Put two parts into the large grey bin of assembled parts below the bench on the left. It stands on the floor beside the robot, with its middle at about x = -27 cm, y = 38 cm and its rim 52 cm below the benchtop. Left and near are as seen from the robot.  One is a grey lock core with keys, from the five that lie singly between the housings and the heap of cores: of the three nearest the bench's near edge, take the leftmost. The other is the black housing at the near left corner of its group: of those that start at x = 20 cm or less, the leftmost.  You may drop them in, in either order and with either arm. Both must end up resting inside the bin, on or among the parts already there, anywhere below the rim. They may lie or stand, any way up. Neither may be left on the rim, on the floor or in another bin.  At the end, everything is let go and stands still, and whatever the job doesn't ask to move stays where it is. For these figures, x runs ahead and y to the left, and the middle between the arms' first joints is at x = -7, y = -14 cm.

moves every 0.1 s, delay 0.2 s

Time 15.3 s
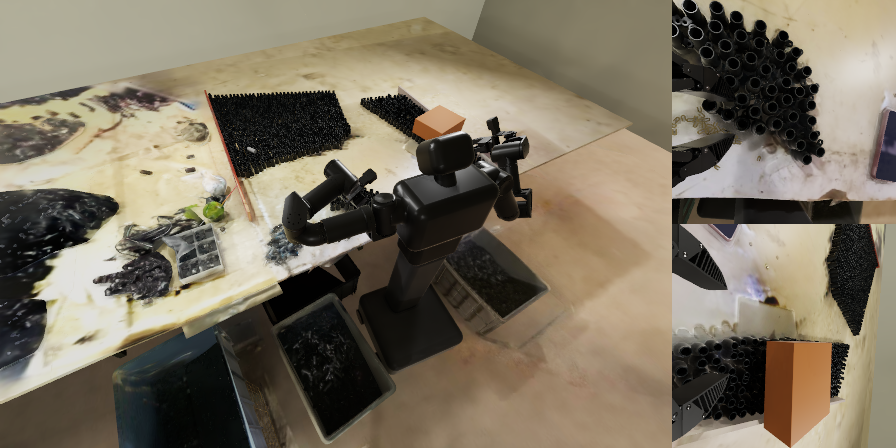C554 R670733543447559561575498566094e701744445 L535755458534591523557499418040e470687383

L492494501500504500490
L495497501500502500495
L496498501
L496499501500502500500
L496500501
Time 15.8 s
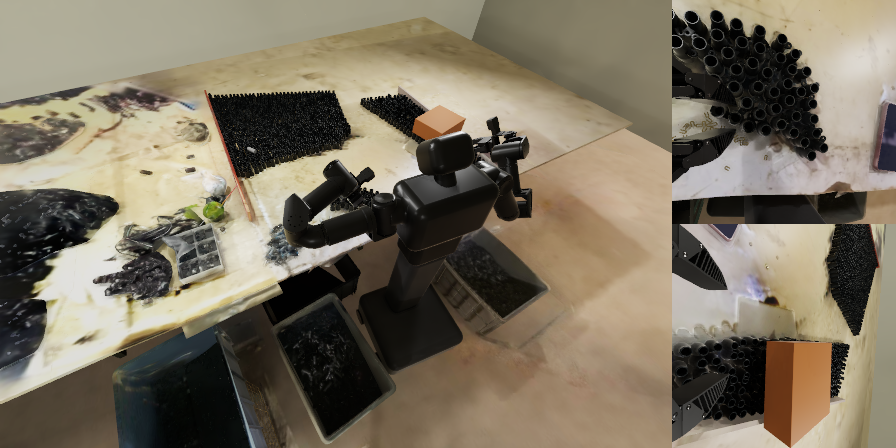C554 R670733543447559561575498566094e701744445 L533753459535591521552499415028e470686380

L497500501500502500500
L497500501
L496500500500501500500
L496500500500502500500
L496500501
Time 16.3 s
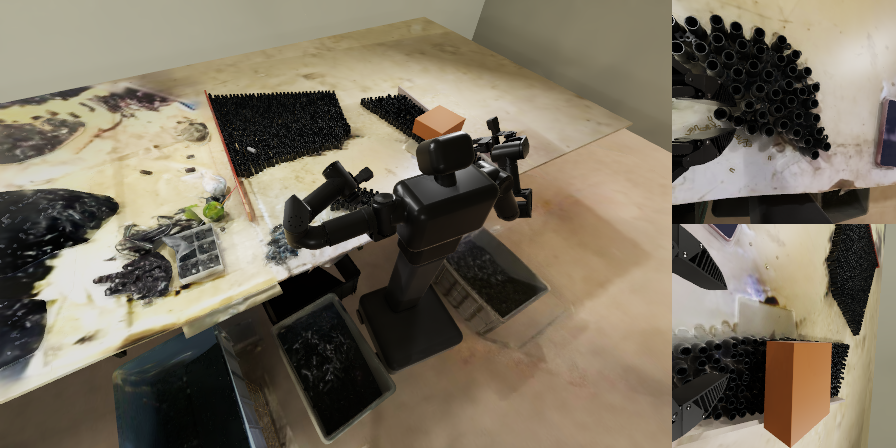C554 R670733543447559561575498566094e701744445 L531753459536591519549500413028e471686379

L496500501500502500500
L496499501
L498500500
hold
hold
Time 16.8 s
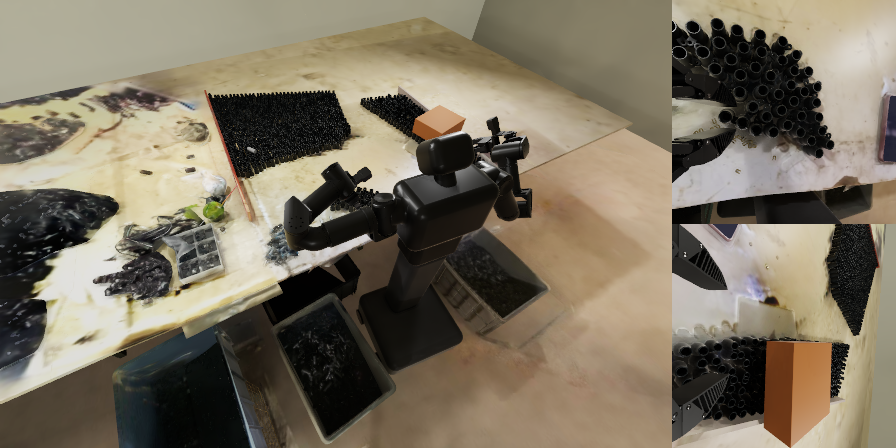C554 R670733543447559561575498566094e701744445 L530753459536591518546500411028e471686377

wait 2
L499502501
L499505501
L500506500
L500506500
L500505500
L500504500
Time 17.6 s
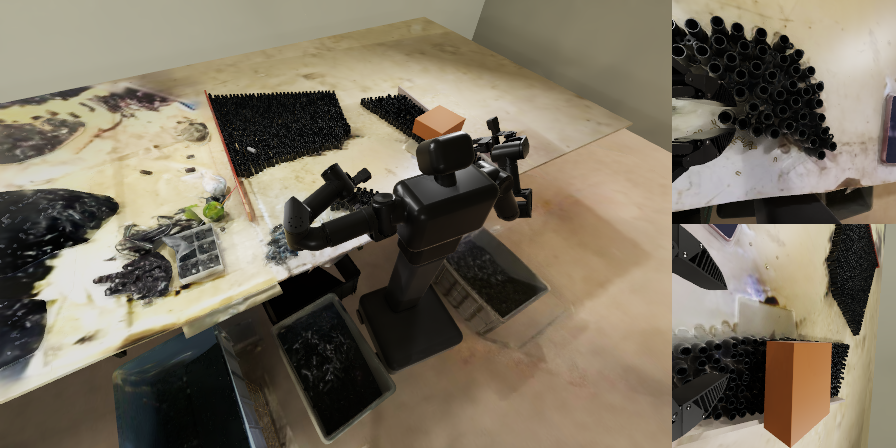C554 R670733543447559561575498566094e701744445 L530755459536591518546500411028e471686377

L500503501
L500503501
L500503500
L500503500
L500504500
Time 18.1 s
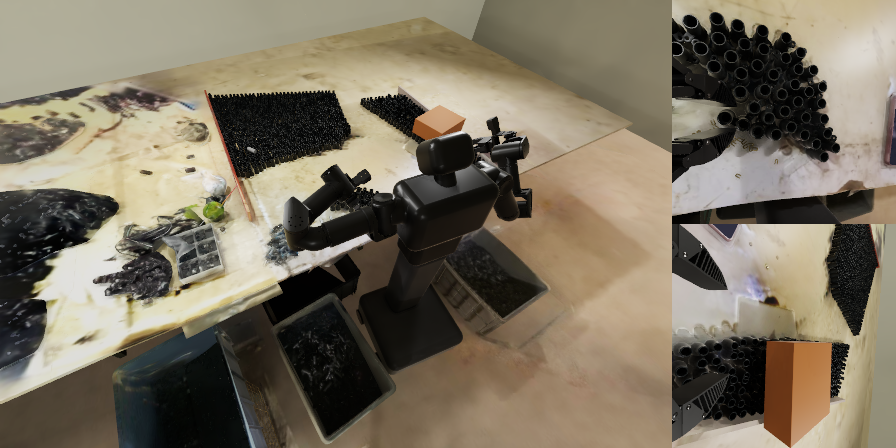C554 R670733543447559561575498566094e701744445 L530757459536591518546500411028e471686377

L500504500
L500504500
L500503501
L500502500
L500502500
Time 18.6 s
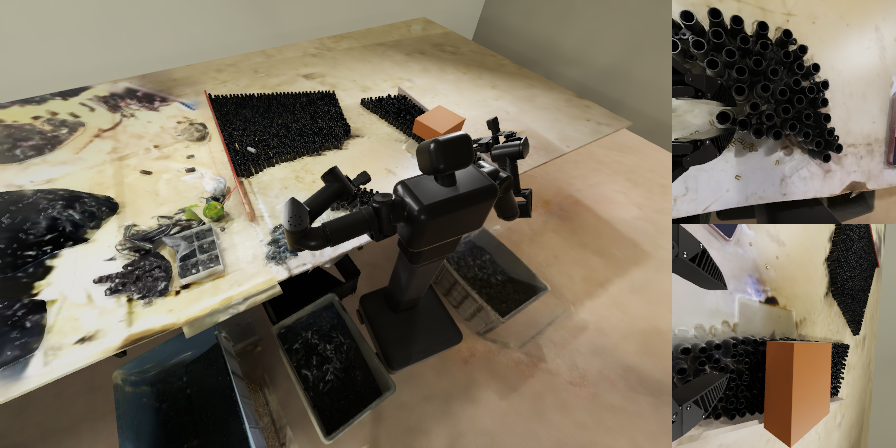C554 R670733543447559561575498566094e701744445 L529758459536591518546500411028e471687377

L500503501
L500504500
L500502500500500500472
L500500500500500500472
L500500501500500500482
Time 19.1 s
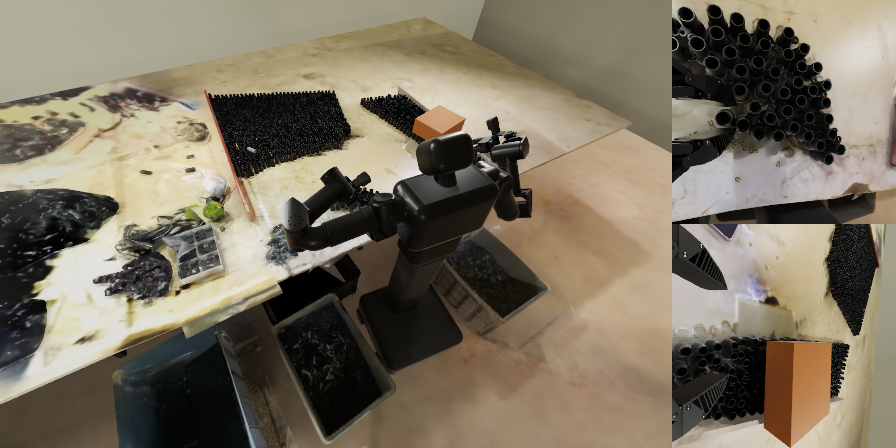C554 R670733543447559561575498566094e701744445 L530760459536591518546500411019e471687377

L500500501500500500482
L500500500500500500482
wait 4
L498496500
L495492499
L495487500
L496485500
L497484499
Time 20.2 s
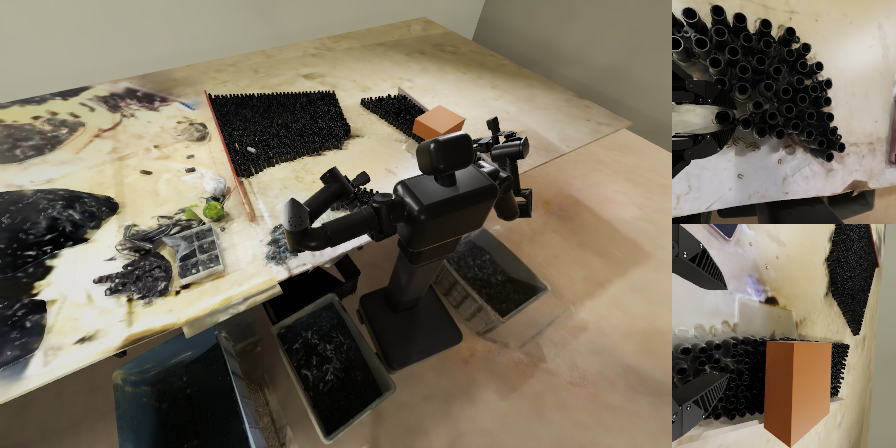C554 R670733543447559561575498566094e701744445 L528757458536591518546499411019e472686376

L497484499
L498489500
L499489500
L499487499
L497485500
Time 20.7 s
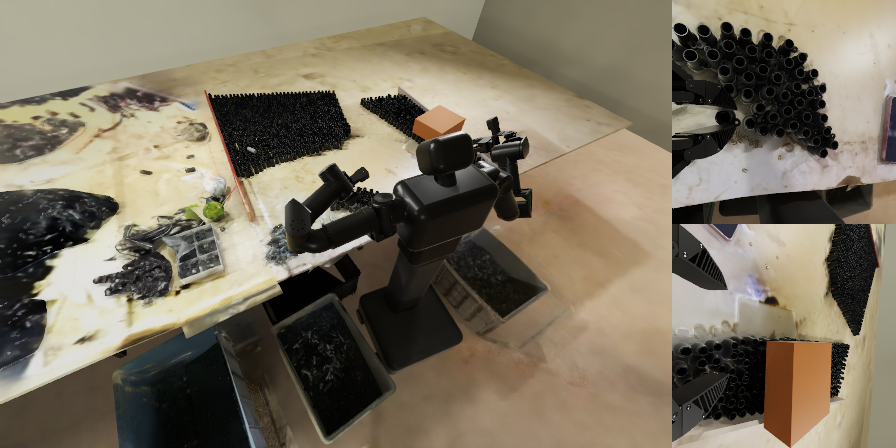C554 R670733543447559561575498566094e701744445 L527751457537591518546499411019e473684373

L497484499
L497484499
L497484500
L498487500
L498493501
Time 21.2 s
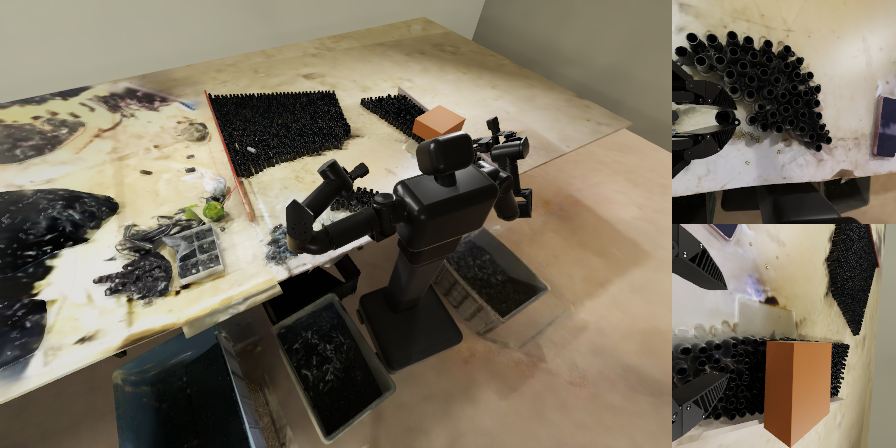C554 R670733543447559561575498566094e701744445 L526744456537591518546499411019e473683372

L499497501
hold
hold
L497498501e502499496
L488497502501497499490e505498489
L474497501500493497490e510496479
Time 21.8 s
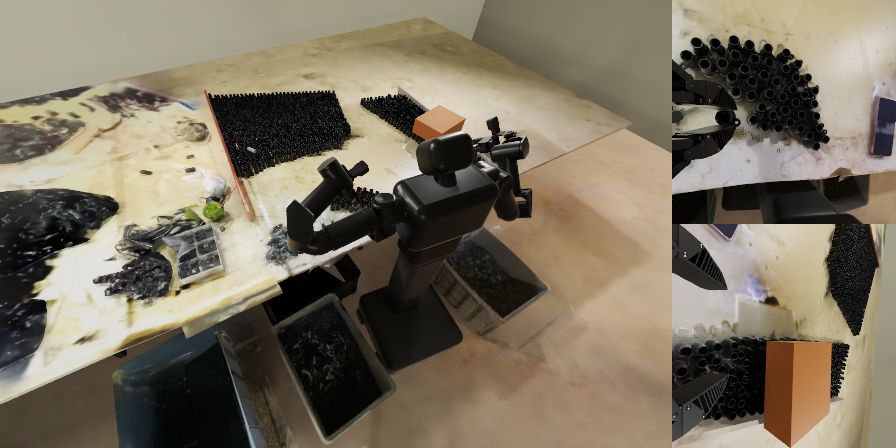C554 R670733543447559561575498566094e701744445 L525742457536591519547499412019e475682368

L459497498500490496490e516494470
L444499491500487497490e522493463
L433501479499484498490e529493459
L424504462498483499490e536493456
L420508441497483500490e543493455
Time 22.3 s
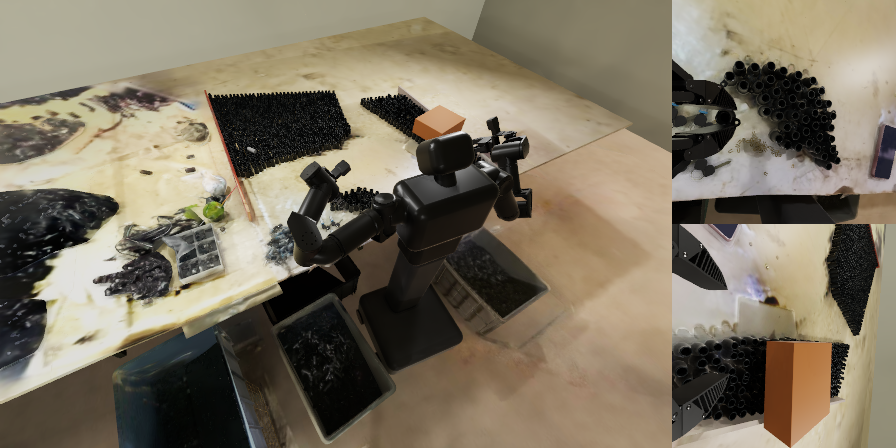C554 R670733543447559561575498566094e701744445 L498741451536590526563497423019e487679352

L424513417494482500490e550494456
L435516394492481500490e556496460
L454519375489481499490e560497464
L478522363487482496490e562499471
L504522359486484494490e562501478
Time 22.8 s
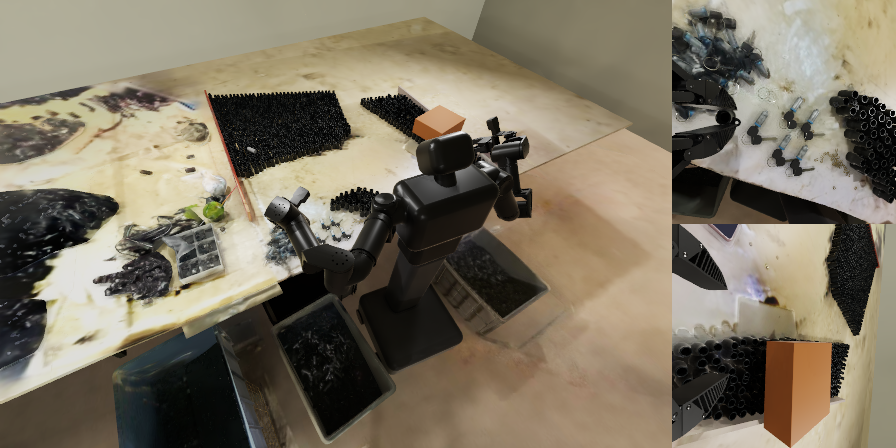C554 R670733543447559561575498566094e701744445 L466747407528593523582490443019e509677334

L528520365486485492490e560502484
L547518379488486490490e556502490
L556515398490488489490e549503494
L557511420491491489490e540504498
L548508445494493492490e529503500
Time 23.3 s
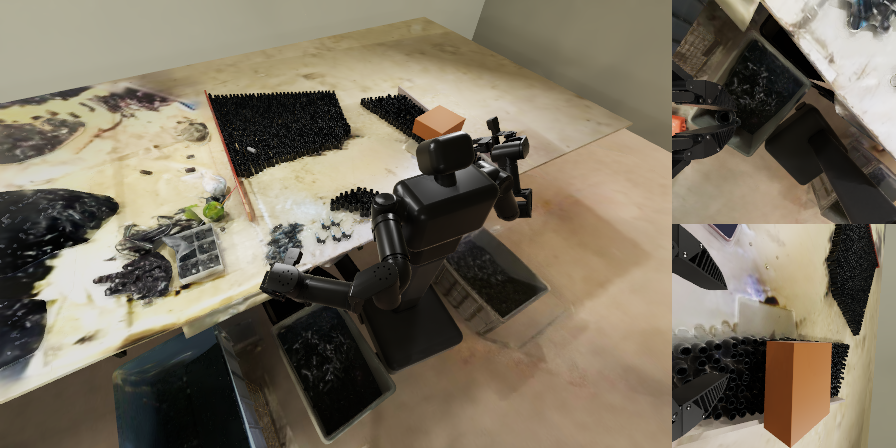C554 R670733543447559561575498566094e701744445 L480757341538592507589466470019e536677325

L530505470497496495490e518502500
L512502488e506501500
L502501499
hold
hold
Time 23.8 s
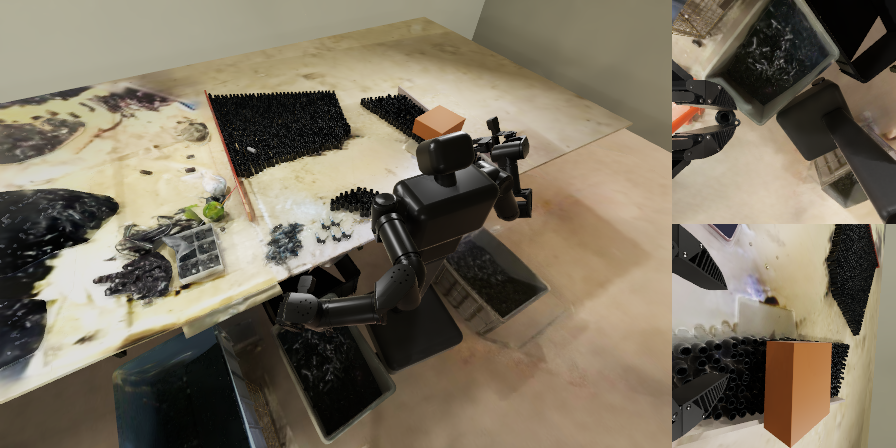C554 R670733543447559561575498566094e701744445 L493759325545589504587457478019e547678324

hold
L500501500500500500524
L500500500500500500524
L500500500500500500520
L500500500500500500508
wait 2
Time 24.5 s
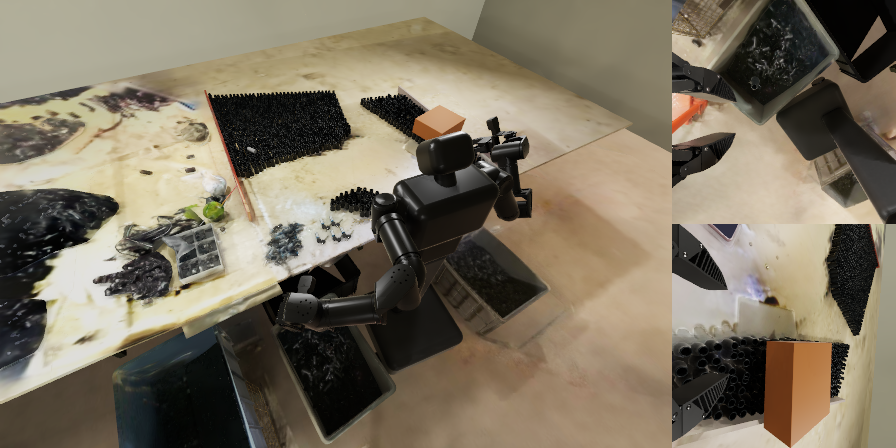C554 R670733543447559561575498566094e701744445 L493759325545589504587457478040e547678324

hold
hold
hold
hold
hold
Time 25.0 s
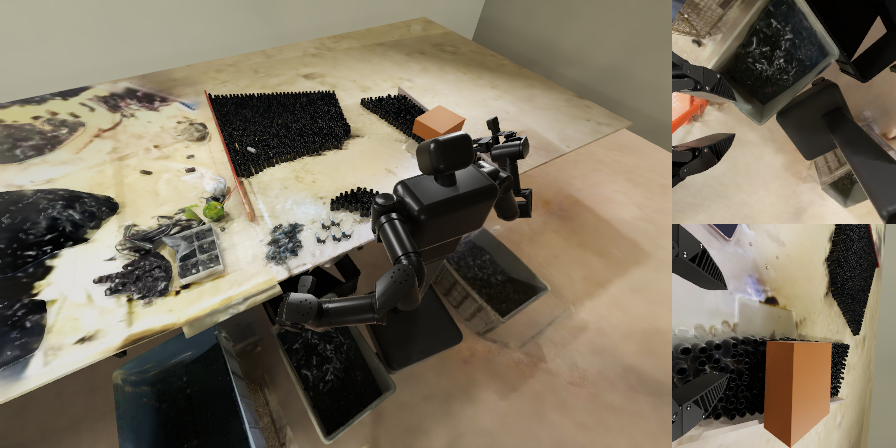C554 R670733543447559561575498566094e701744445 L493759325545589504587457478041e547678324

hold
hold
hold
L495499502500502501500e497499500
L482495507499510503500e488496500
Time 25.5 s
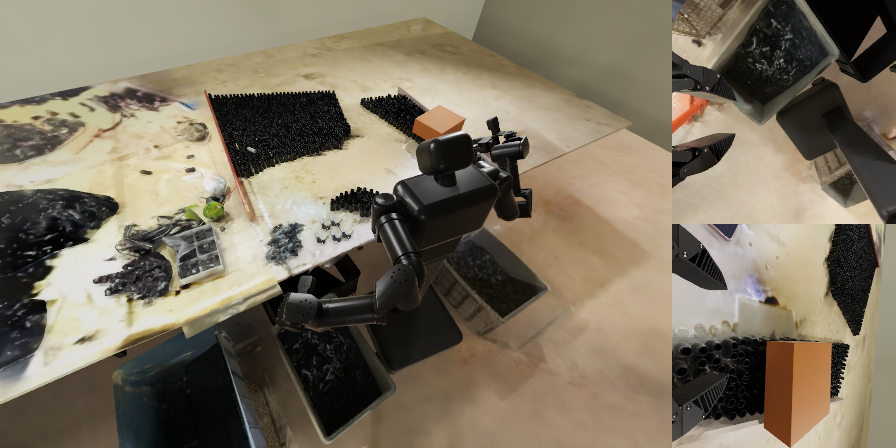C554 R670733543447559561575498566094e701744445 L493759325545589504587457477041e544677324

L463490516499521507500e475492501
L448485529499531509500e463489503
L440483544499539510500e452487506
L437483561500546510500e444486512
L442485577501552508500e439487518
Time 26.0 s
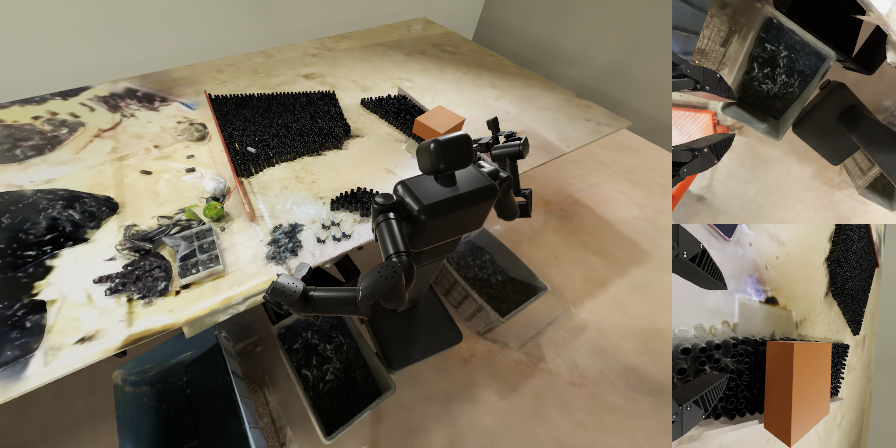C554 R670733543447559561575498566094e701744445 L474754337532594487575467443041e531674327

L454489591503556506500e436490524
L470494601505558503500e437494531
L489499604506558500500e439499536
L508503602507557498500e443503540
L523506593507555495500e449507543
